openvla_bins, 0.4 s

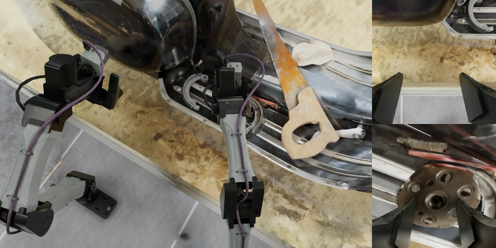R 153 -69 1098, 23 -25 94, 97 8 -22, 59. L -227 -112 925, 43 -44 79, 86 47 -21, 87. Camera 1336, 0 -39 -92

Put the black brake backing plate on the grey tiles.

128 128 128 127 128 127 54 128 128 128 128 128 128 255
